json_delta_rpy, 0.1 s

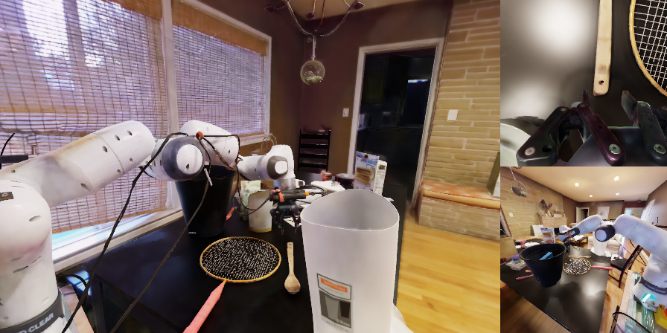R 787 -57 63, -3 -19 -98, -62 77 -13, 48. Camera 8 -600 539, 70 68 -22, 70 -71 1

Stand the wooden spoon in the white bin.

{"arm": {"position": {"x": -0.3, "y": -0.7, "z": -1.9}, "rotation": {"roll": 0.1, "pitch": 0.2, "yaw": -0.1}}}
